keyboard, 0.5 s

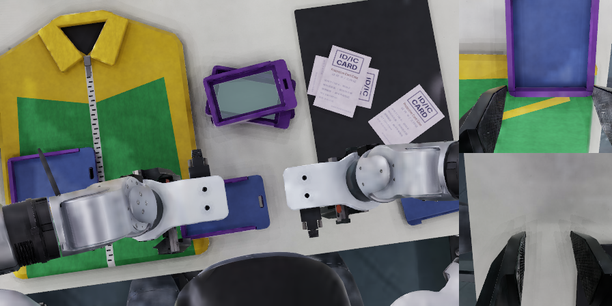R 112 960 94, -38 92 -5, -13 0 99, 36. L -56 933 70, 32 95 5, 16 -1 -99, 66. Camera 987, 0 99 15, 100 0 0

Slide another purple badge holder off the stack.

R> a33 r27 w54 i1 q4 l4 z26 L> a129 s25 q1 x14
